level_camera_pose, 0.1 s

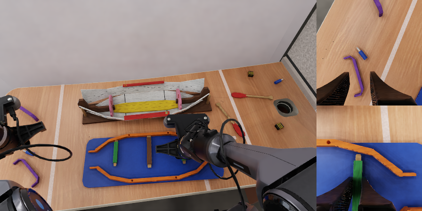R 76 625 266, -2 94 35, 100 1 4, 11. L -361 524 231, -24 94 25, 84 7 54, 28. Camera 646, 0 83 56, 100 0 0
R519656317498594535600501504011 L410631308476594525584507554028

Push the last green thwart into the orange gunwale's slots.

R519656317498594534600500504000 L410631308476594525584508554028
